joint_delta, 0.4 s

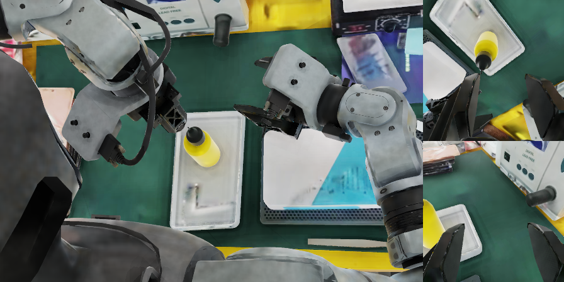R joints -17 -39 12 -5 24 4 55, 260 -73 79, 34 89 -31, 93 -36 -1, 56. L joints -128 39 -104 -4 0 -53 -60, 201 14 143, 0 0 -100, 63 77 0, 41. Camera 1 -196 698, 28 25 -93, 10 -97 -23

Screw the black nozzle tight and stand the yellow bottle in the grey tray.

R500500500500500500500499 L510547519492503460480501
